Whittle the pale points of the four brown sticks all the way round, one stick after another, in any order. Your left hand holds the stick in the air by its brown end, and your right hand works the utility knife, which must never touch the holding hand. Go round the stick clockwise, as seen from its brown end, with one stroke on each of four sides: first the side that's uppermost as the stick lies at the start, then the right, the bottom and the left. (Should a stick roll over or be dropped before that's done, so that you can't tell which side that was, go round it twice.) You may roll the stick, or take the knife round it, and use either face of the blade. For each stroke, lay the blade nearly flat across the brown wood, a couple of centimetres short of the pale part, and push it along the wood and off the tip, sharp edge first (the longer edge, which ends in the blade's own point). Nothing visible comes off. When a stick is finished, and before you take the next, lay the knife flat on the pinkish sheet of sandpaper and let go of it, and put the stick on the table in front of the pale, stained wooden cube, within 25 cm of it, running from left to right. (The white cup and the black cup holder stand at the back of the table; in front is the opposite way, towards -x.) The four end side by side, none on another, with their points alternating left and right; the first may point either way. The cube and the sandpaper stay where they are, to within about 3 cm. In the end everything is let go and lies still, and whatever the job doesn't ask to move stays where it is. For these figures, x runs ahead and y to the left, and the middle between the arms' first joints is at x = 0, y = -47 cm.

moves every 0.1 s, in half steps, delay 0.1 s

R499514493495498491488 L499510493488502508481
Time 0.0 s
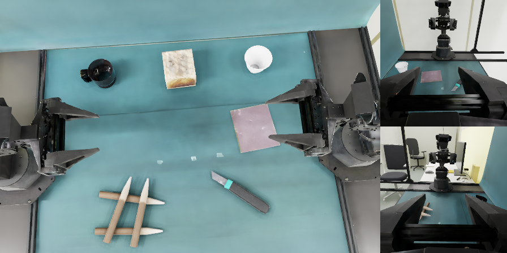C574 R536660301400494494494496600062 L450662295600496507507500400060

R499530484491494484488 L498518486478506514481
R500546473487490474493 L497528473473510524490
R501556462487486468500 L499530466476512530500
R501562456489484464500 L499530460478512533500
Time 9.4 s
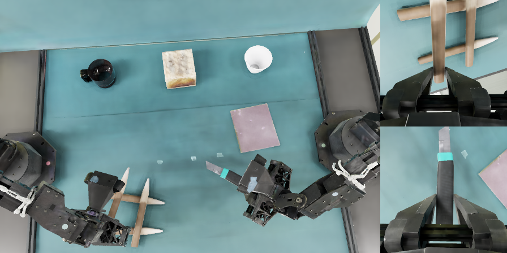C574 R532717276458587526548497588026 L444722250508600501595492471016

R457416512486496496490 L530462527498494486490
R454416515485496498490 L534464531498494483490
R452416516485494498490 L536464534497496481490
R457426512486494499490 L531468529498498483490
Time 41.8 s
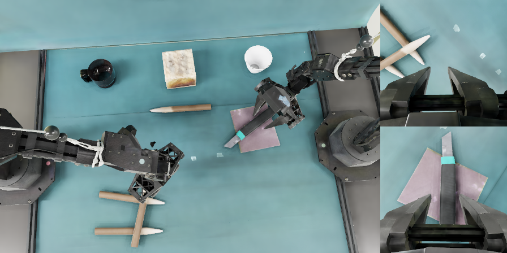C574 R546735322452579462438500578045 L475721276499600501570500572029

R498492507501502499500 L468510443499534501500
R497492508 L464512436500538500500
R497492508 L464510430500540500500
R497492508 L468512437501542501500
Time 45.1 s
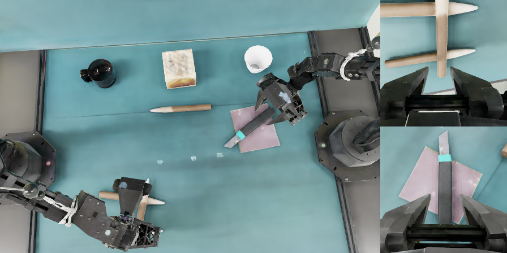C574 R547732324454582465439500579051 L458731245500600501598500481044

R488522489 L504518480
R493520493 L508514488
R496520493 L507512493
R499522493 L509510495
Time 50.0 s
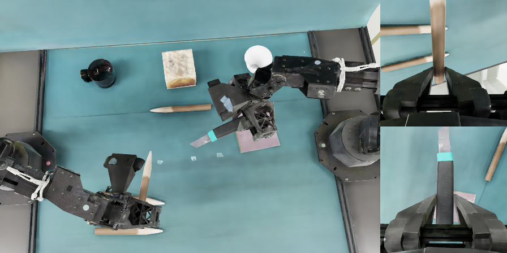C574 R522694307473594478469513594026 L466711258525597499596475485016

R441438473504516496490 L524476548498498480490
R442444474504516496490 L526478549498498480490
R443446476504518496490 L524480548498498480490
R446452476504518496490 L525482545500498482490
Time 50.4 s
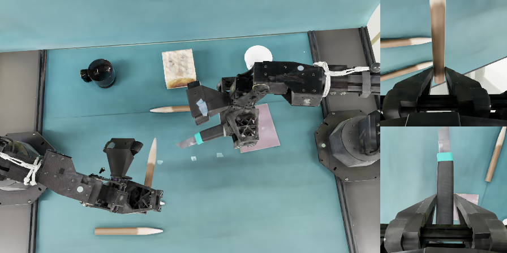C574 R514688303478596483482513597026 L470707266536593498592464487016

R449454476504518496490 L526482544498498483490
R450460478504518499490 L525484542498498483490
R450466478503518500490 L525488542498498483490
R453472478503518500490 L525490537498498486490
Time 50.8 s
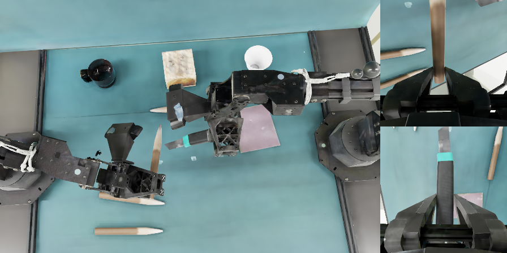C574 R507684299483598487495513599026 L474704273546589498588454489016

R459480481504518502490 L524490532498498486490
R468480486504512504490 L516494521498500491490
R474486489503510506490 L516496518499500493490
R475486493501510507490 L515498516499498493490
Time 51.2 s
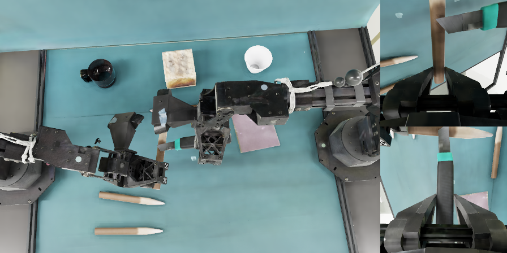C574 R503686296486598490505511599026 L478702277552586497585448491016

R476488495500512506490 L518498516499498493490
R479484495500508508490 L512500513
R482484495500508508490 L512502511
R483488496500510508490 L517502509500500497490
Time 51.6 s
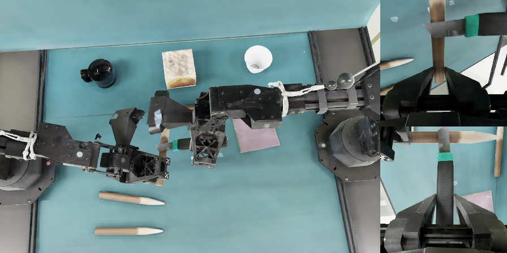C574 R502687295487599490511512599026 L479701279553584497584446492016

R483492496500512508490 L521502508
R485490498500510508490 L521500508
R489488497501504507490 L515498505
R492488500501502507490 L512498505
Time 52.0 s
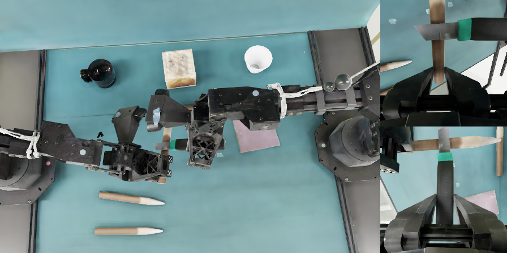C574 R501688295485598490516513598026 L480702280554584497584446492016

R492484500501500507490 L511498503
R492484500501500507490 L511500503
R492482500501500507490 L510502502
R492484500501500507490 L507500502
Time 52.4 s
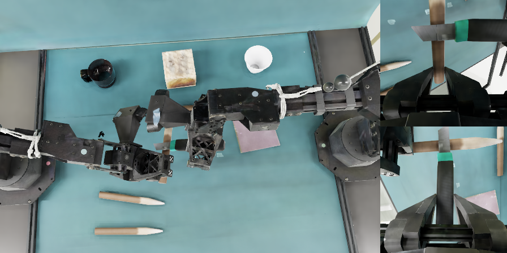C574 R501688295485598490516513598026 L481702280554584497584446492016

R494486500 L504500502
R496486498
R497486500
R497488500
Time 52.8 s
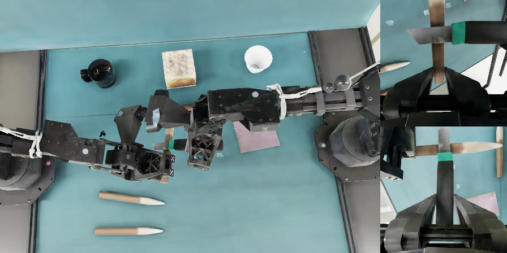C574 R500688294483598490516513598026 L482702280554584497583445491016

R500490500
R500494500
hold
hold
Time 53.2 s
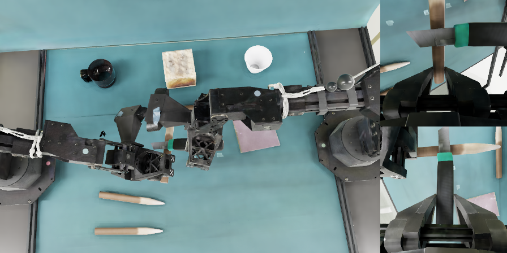C574 R500687294482598490516513598026 L482702280555584497583445492016

hold
R507500499494502497490
R511500498490502492490
R518502500489502488490
R520502504491504487490
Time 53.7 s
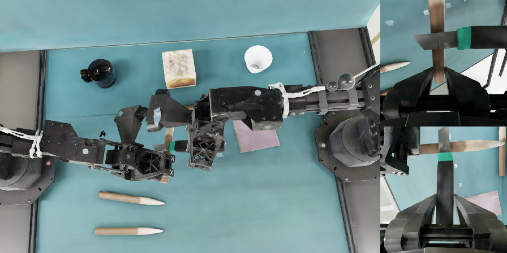C574 R502686293486598486517516597026 L482702280555584497583445491016

R521504505494502487490
R522506504496502487490
R515506508496502490490
R511504515497502494490
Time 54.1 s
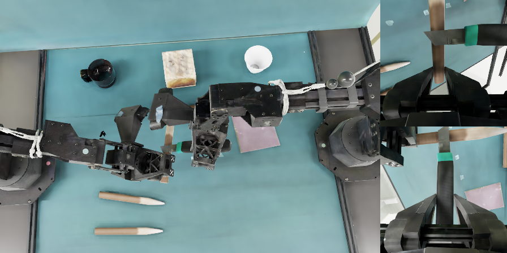C574 R505686293491598484518517597026 L482702280555584497583445491016

R507504529497502494490
R508504539497502494490
R510504550495504494490
R510504556492506494490
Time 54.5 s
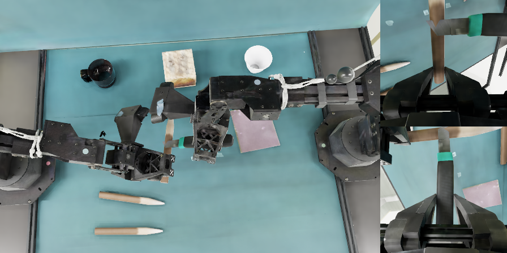C574 R506686298493598483520518596026 L482702280555584497583445491016

R512504562492508494490
R517504563490508492490
R519504563493506493490
R521504559493506493490
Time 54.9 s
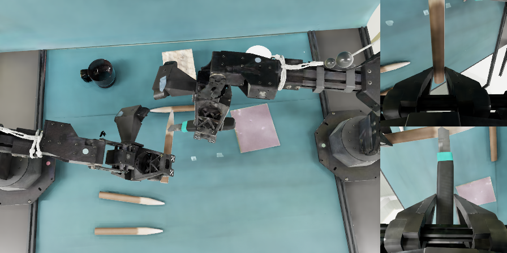C574 R509686308495598479524521595026 L482702280555584497583445491016

R521506559496504493490
R521506559497502494490
R518506559500502497490
R514508557
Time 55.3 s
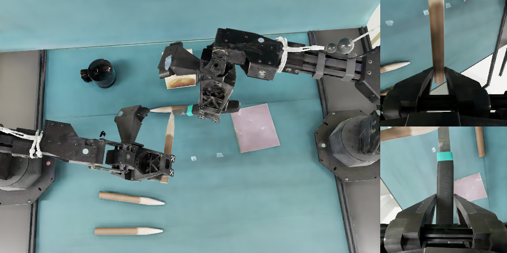C574 R512686318496598479526522594026 L482702280555584497583445491016

R508502544501502507490 L501498499498500486490
R503496530502502517490 L503498500497500473490
R498494507503500524490 L500498500496500460490
R495496488503498527490 L499496501495500456490
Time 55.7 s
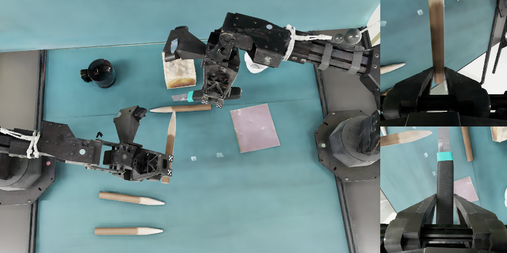C574 R511683324484597482524522595026 L483701280568573496573432492016

R493504466503498527490 L497498500497498455490
R493508450504498529490 L497498503497498455490
R494516433504496529490 L494500500497500455490
R495522426506496527490 L494498500495500453490
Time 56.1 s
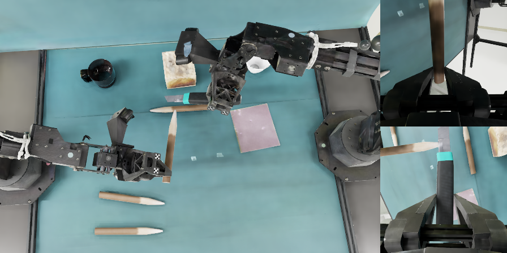C574 R510682317468593485519522596026 L483701280584554494554416494016

R500530425506498527490 L496500501495500453490
R503534422507498526490 L494504500495500456490
R504540427508500527490 L494508500495500456490
R504546432510500526490 L494508503497500457490
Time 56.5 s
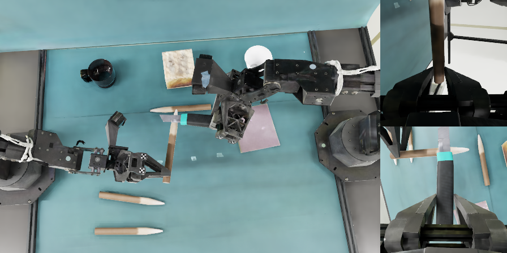C574 R509684304450586489514520597026 L484699280596527493526404497016

R504540459508500517490 L493506501497500473490
R500544470508500515490 L493508501497500479490
R497550479506502513490 L491510502498498480490
R496548477506500513490 L491510502497498481490
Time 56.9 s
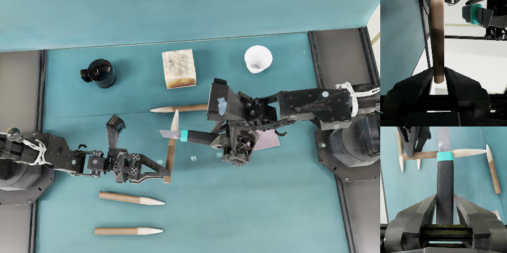C574 R509688296439579493513518597026 L484699280599509493509400498016

R495546480505498509490 L491508502499500490490
R495544488 L492510500
R496542496503500500490 L492512500
R496544496503502497490 L491512502
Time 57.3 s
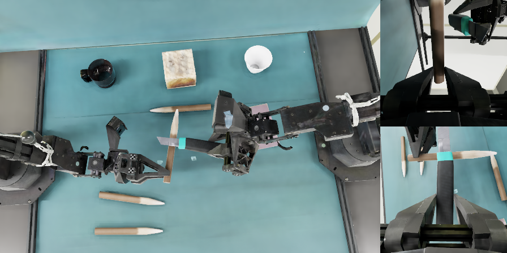C574 R507691293433574494511518598026 L484699280600503493503400499016

R497548497 L491510502
R499550499503500494490 L494508503
R499550499503500494490 L496504501
R500548500503500494490
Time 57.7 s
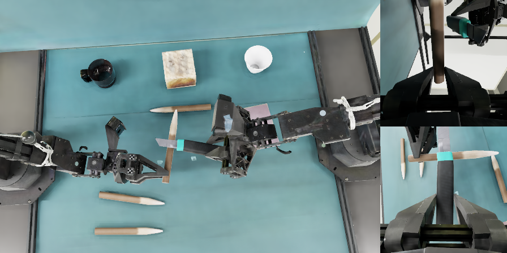C574 R506693293432573495512517598026 L483700280600504493504400499016

R501540499503498494490
R503536500502498493490
R506534500502500493490
R507534502503500492490
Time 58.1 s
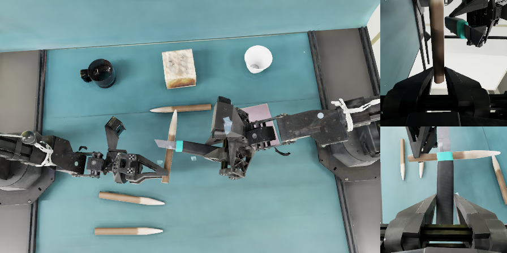C574 R506694292431572495511517598026 L483700280600504493504400499016

R506534503503500492490
R504532502502500493490
R503526500500500494490
R503514500
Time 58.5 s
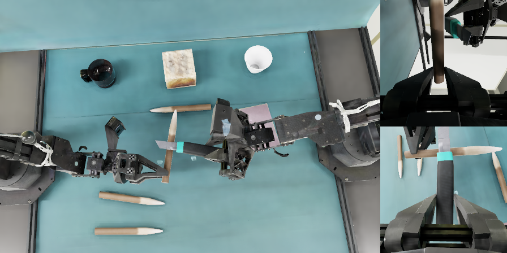C574 R506697292433574496511516598026 L483700280600504493504400499016

R501506501
hold
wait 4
R506504497499500496490
R510508496499502493490
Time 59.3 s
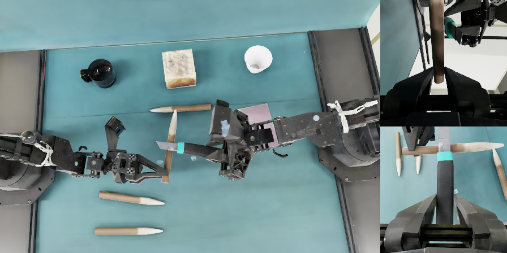C574 R507699292434575496512516598026 L483700280600504493504400499016

R514512498498502489490
R514512498498500489490
R514510498498496489490
R514510501499494490490
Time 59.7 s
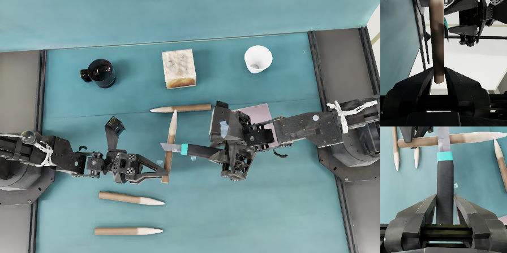C574 R509701292439579494512516598026 L483701280600505493504400499016

R510506508497498494490
R505502514
R501502526497504497490
R500502535497504497490
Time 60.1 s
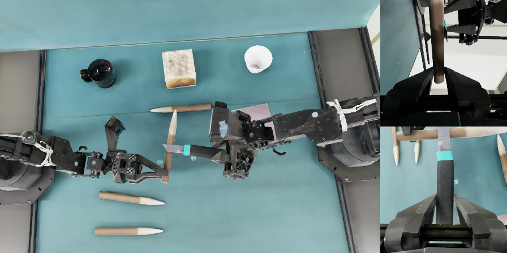C574 R510702293441580493510517598026 L483701280600505493505400499016

R500500548494504497490
R500498554490504498490
R505500560489504497490
R510500561488504495490
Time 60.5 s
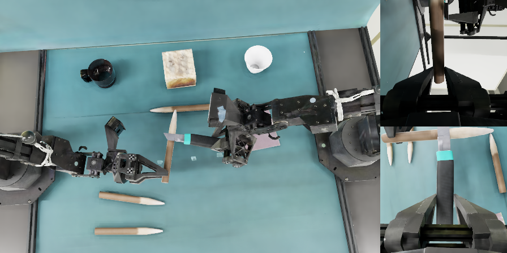C574 R511702302442581490511519598026 L483701280600505493505400499016

R515502559489504494490
R518502559489504494490
R520502558492504494490
R521502556495506494490
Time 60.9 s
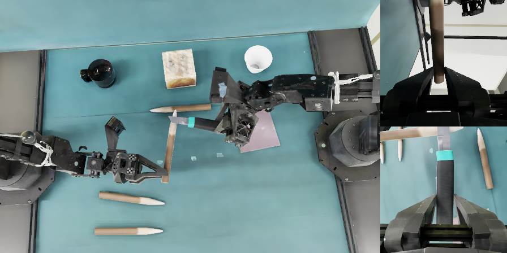C574 R514703312445583487512523596026 L483701280600505493505400499016

R518500553496506496490
R516500550497506497490
R508504536496504490490 L501502499499500514490
R501510526497500481490 L501502499501500526490
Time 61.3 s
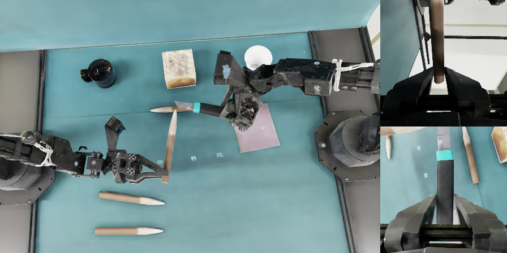C574 R518705321448585488517524596026 L483701280599507493507400499016

R493512504501496475490 L503500500502500538490
R490512492504494472490 L503500500503500543490
R486504470506490471490 L503500500503500545490
R486496451507488469490 L503500500503498545490
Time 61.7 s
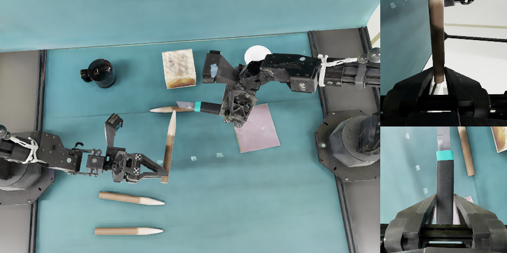C574 R517709321464593488519520596026 L482701280595532493532405496016

R483486440510486469490 L503498500503498545490
R482478435513484470490 L504498499503500545490
R484472431514486468490 L503498497503500545490
R485466430514486468490 L503498497503500545490
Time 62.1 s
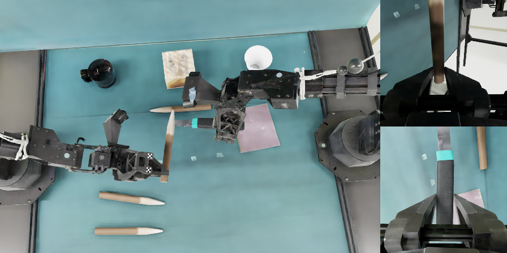C574 R515707310485599492515510598026 L482702280582558495557418494016

R486456434514486468490 L504496499503500545490
R489450440513486470490 L504496499503500545490
R492460461508490479490 L504500499503500530490
R492458473507492483490 L504500499503500524490
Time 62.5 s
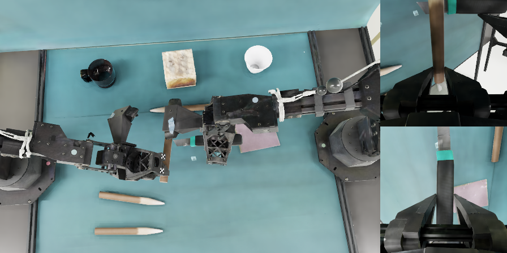C574 R513702299504600498507501600026 L481701280565576496576435493016

R491454478507494483490 L506500497502500523490
R493454480508494485490 L506500497502500523490
R494456481506494489490 L506500497501500513490
R492460485506494495490 L507498499
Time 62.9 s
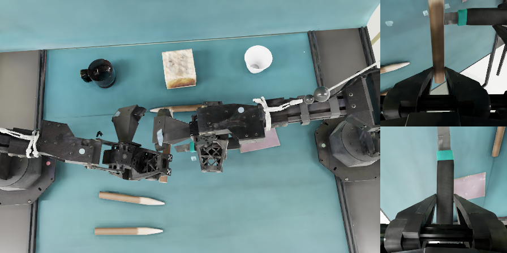C574 R512697296515599502504497600026 L481702280555583497583445492016

R495464488506494497490 L507498499
R495468491 L507498499
R496470493 L507498499
R496470496501498499490 L506498500
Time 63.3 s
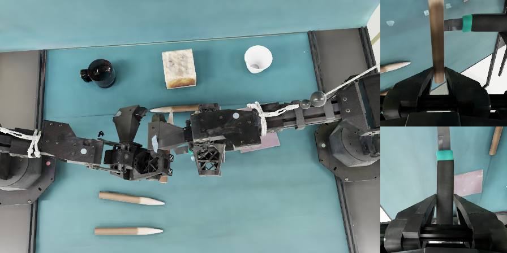C574 R511694295517598505501495600026 L482701280555583497583445492016

R494470497
R494470497
R497476497
R500482497
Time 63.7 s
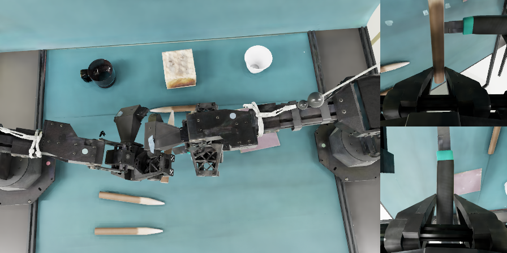C574 R510691295518598506501494600026 L482701280555583497583445492016

R500484497
R500484497
R500484497
R500484497
R499488499
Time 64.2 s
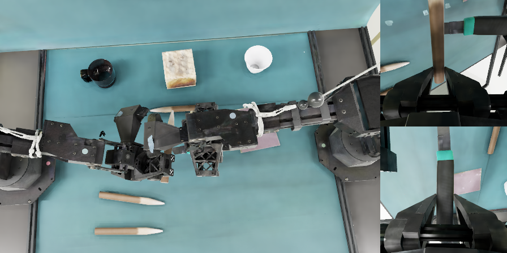C574 R509691294518598506501494600026 L482701280555583497583445492016

R500490500
R501492501
R501494501
R500494500
R501494499
R500496500
R500496500
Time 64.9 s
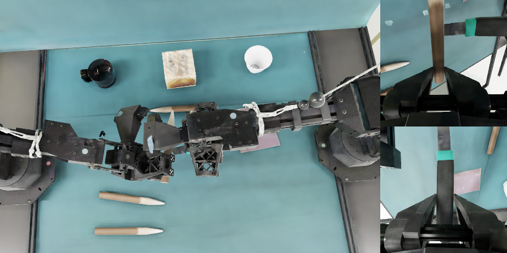C574 R509690294517598506501494600026 L482701280555583497583445492016

hold
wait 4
R493500501504498504490
R486500502508496509490
R480502502508496512490
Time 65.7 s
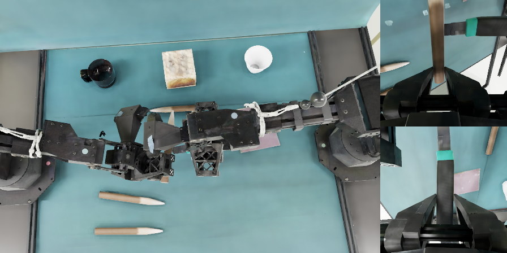C574 R509689295515599508500492600026 L482701280555583497583445492016

R477502502506498513490
R484504506505500509490
R489502512504502504490
R496502525
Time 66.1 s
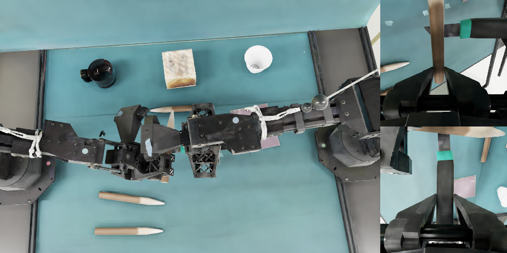C574 R506689295510599511499489599026 L482701280555583497583445492016

R497502535503502500490
R499500552506500497490
R502500562507500496490
R502498568510498496490
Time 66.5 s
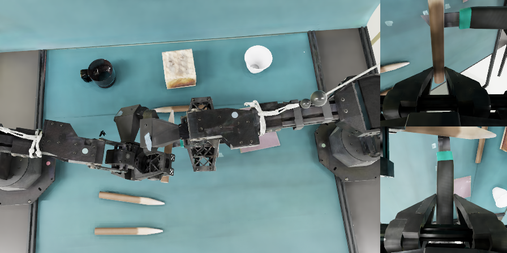C574 R506689301511599513497487599026 L482701280555583497583445492016

R502498571509500498490
R499500571507500499490
R499500571507500499490
R499502571
